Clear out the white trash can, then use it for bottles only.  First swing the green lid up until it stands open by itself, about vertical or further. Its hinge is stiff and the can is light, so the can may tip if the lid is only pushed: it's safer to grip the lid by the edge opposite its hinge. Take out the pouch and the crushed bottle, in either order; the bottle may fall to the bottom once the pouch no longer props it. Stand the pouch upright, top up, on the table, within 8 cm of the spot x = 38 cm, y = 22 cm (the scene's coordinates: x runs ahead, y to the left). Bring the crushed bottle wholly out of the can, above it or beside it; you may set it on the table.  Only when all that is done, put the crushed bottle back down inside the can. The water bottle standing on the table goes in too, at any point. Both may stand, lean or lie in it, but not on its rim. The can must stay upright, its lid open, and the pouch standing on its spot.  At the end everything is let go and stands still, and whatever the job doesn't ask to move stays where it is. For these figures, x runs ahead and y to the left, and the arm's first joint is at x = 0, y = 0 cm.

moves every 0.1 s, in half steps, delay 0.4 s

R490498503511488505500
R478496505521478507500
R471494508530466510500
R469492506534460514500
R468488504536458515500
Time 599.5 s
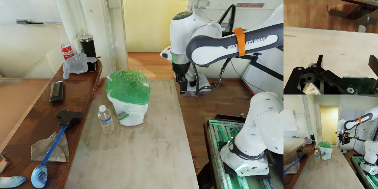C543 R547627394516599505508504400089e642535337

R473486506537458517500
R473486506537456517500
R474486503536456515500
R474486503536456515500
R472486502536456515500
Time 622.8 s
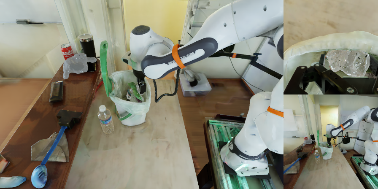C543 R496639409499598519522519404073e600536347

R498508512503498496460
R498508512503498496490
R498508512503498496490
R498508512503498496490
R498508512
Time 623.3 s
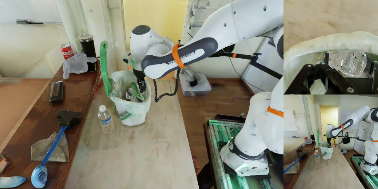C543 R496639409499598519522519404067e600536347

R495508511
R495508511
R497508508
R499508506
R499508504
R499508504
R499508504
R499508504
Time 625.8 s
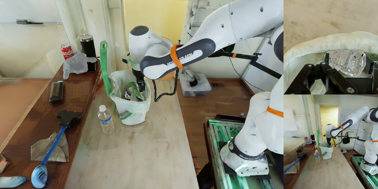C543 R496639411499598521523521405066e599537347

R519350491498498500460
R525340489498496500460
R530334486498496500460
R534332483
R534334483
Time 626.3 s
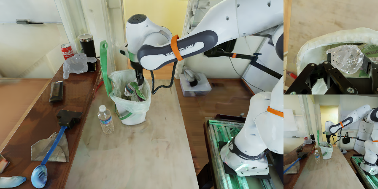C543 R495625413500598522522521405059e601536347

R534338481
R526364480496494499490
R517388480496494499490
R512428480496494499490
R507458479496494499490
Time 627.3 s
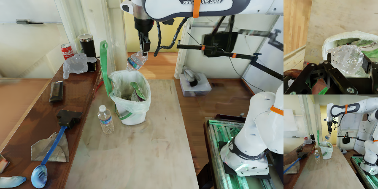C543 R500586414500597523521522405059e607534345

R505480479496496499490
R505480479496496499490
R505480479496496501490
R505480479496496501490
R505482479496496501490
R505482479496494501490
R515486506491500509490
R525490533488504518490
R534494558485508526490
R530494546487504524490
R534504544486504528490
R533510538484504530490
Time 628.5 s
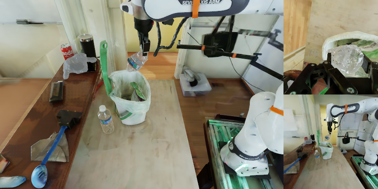C543 R501586416500598522519522404059e607534346

R536516542483504537490
R532510526486502530490
R533520524488504530490
R533528518486504532490
R533540522485506536490
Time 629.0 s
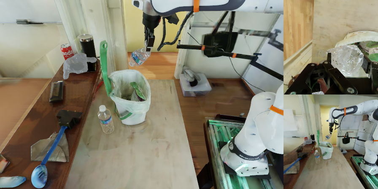C543 R506589431488598517509518402059e610534348

R530530510488502530490
R531540504488504532490
R526546495488504534490
R525560493487506536490
R523544489490504530490
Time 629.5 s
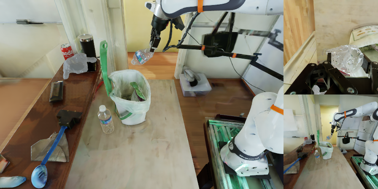C543 R513598442476596512500512401059e614534349

R522548483490504530490
R517552478488506534490
R517562474489506538490
R515546474490504532490
R514550470492504529490
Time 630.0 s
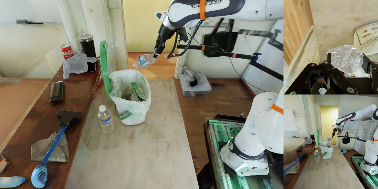C543 R518610446464593508493506400059e617534349

R505552465490506534490
R503562461489508536490
R503546465492506529490
R504552469494506529490
R498556472494508529490
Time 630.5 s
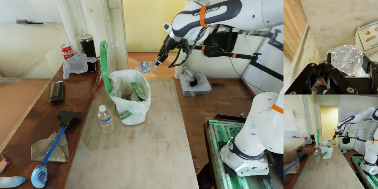C543 R521624446451587506486499401059e619534350

R497570474492510533490
R499556478493508525490
R498562484495508523490
R494564487495508525490
R492570485494510529490
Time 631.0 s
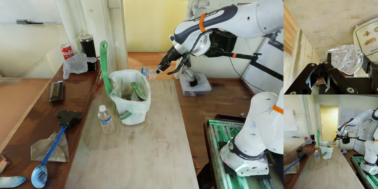C543 R522637443438578504481489402059e617534352

R492558485493506523490
R490552487496502517490
R487540490498500514490
R483532490500498512490
R483526494500498512490
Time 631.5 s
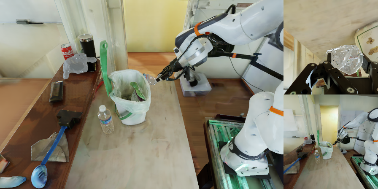C543 R524652442429570505475482405059e609535354

R483518496500498512490
R484504500502498512490
R484498502502498512490
R484494502502498512490
R484494502502500512490
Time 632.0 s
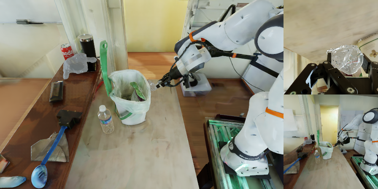C543 R524662440428569504475480405059e600538356

R484496500502500512490
R484498500502498512490
R484494498502498512490
R484488500502498512490
R484484500501500510490
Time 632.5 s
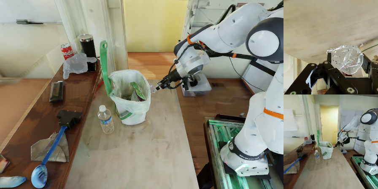C543 R524666440428569505475480405059e596539357

R484484500501500510490
R484482498501500510490
R484484498501500510490
R484484498501500510490
R484484498501500510490
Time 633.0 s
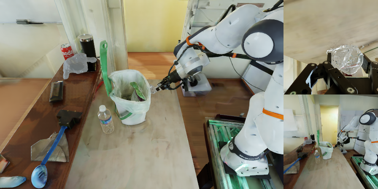C543 R524667441428569505475480405059e595540358

R484482498501500510490
R484482498501500510490
R485484496501498508490
R485484496499498508490
R487484496499498508490
R487486496499498508490
R490486497501498508490
R490486497501498508490
R488486498501500508490
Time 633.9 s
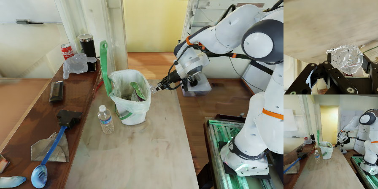C543 R523666441427568505475480405059e595540358

R488484498501500508490
R488484498501500508490
R487484496501498508490
R487484496501498508490
R487484496499498508530
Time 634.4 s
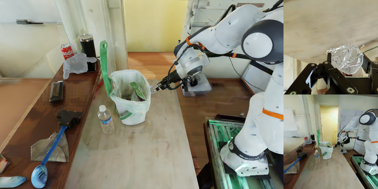C543 R524666441427568505475480405059e595540358

R487484496499500508530
R490486497499500506530
R490486497501500506523
R490486497501500506515
R490486497501500506507
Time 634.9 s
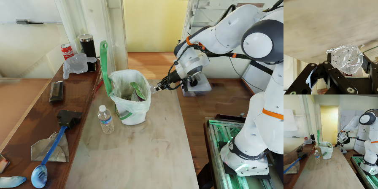C543 R523666441427568505476480405065e595540358

R490486497501500506500
R490486497501500506500
R490486497501500506500
R492488497
R496490497
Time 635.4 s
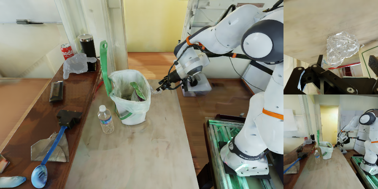C543 R523666441427568505476480405088e595540358

R497490496
R499490496
R516464496
R533436494
R547408490498502500500
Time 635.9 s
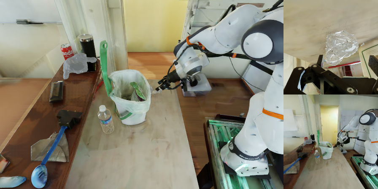C543 R522665441426567505476481405088e599539357

R558388482496508497500
R542374466493518491495
R523370448492524485495
R499376434492528483492
R484382427493530481500
R480392428495530480493
R483402434495532478500
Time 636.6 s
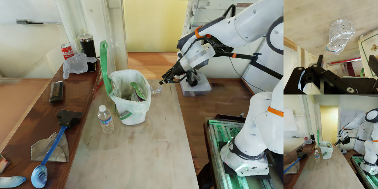C543 R529650442431572508470481407083e612535353

R481406434495536474493
R477406432494538473500
R467410422494540469492
R461410416492542467495
R458420425492540469491
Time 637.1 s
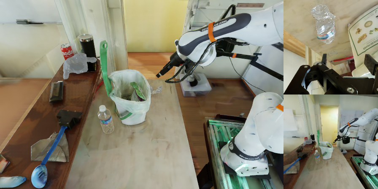C543 R522630431443581515453483413075e629533342

R459430435494538471500
R465446448495534474500
R461458451495532474500
R455466449495532474500
R449472452497530474500
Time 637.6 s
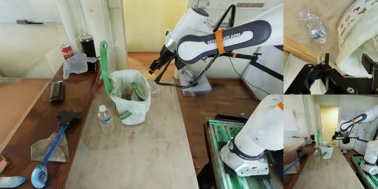C543 R513615415463590522434491426062e628533330

R441482449497530474500
R439490452497530474500
R440496455497530474500
R452498472497524480500
R459506481500522484500
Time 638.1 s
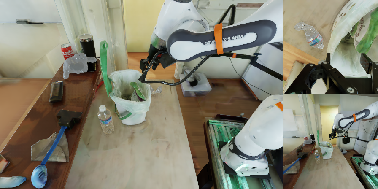C543 R504608401482596523421500439062e621533330

R468510488500520486500
R474514487500518486500
R476512487500516486500
R478510487502514488500
R480506488503512490500
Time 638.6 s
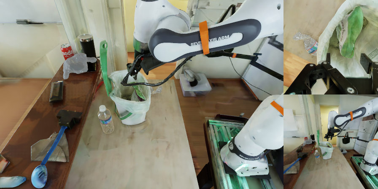C543 R496609395493597522415506447062e613533335

R483504490503512492500
R485504490503510492500
R487504492505510491500
R489502491505510491500
R491500495505508493500
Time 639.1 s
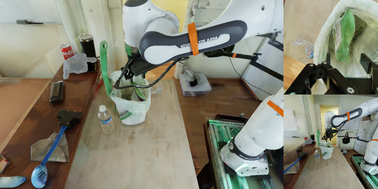C543 R493612391500598520413510452062e607534340

R494498499505508495500
R496496503505506495500
R500494502505506495500
R500494502505506495500
R500494500506504497500
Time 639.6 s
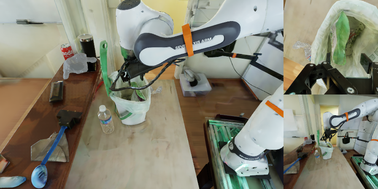C543 R491613390503598519412511454062e604535341

R500496500506504497500
R500496500506504497500
R500496500506504497500
R500496502506504497500
R500496502506504497500
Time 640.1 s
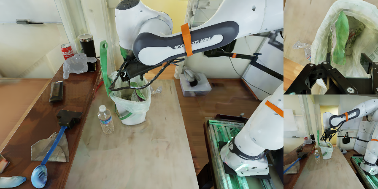C543 R491613390503598519412512455062e604535342

R500496500504504497500
R500496502504504497500
R500496502504504497500
R500496502504504497500
R502498502504504497500
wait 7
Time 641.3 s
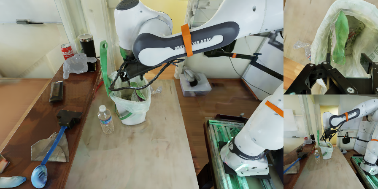C543 R491613390503598521411512455062e604535342

R499498504
hold
hold
hold
hold
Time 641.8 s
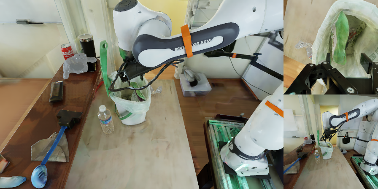C543 R491613390505597522411514457062e603535342

hold
R506528503500496500500
R513556506500494500500
R515558508500494500500
R509568507500494502500
R503566506501494504500
R501558504501494504500
R500554502503494506500
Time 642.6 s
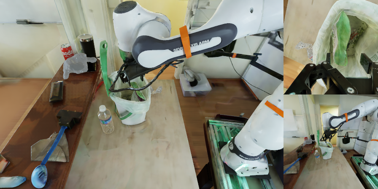C543 R492617391506598521411515457062e603535343

R498546502503496506500
R498540500503496506500
R498530500503498506500
R498526500501498506500
R498526502501498506500
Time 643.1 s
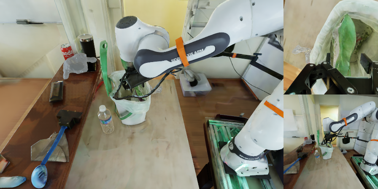C543 R493627391507598521412516455062e601535344

R498526502501500506500
R498524502503500508500
R498522502503500508500
R498520500503498508500
R498516500503498506460
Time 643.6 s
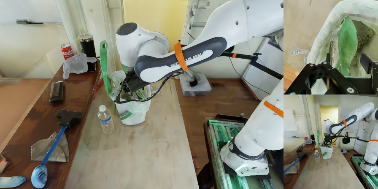C543 R493631391507598521412516454062e600536344

R498512500501498506460
R498510502501500506460
R498508502501500506460
R498508500501500506460
R498508500501500506467
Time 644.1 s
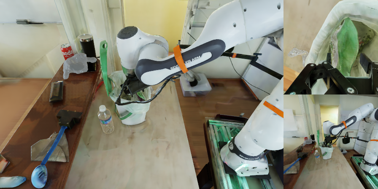C543 R493633391507598521412516454047e600536345

R498508498501498506472
R496508499501498506473
R496508497501498506473
R496508497501498506473
R496508497501498506490
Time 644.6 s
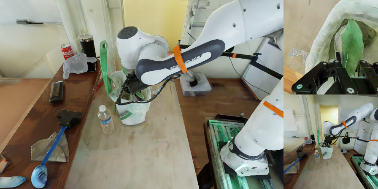C543 R493633392507597521412516455027e600536345

R496508497501500506490
R496508497501500506490
R497508496501500506490
R497508496501498506490
R497508496501498506490
R497508496501498506490
R497508496501498506490
R498508498501498506490
R498508498501500506490
R498508498
R498508498
R498508498
R498508498
R498508498
R498508498
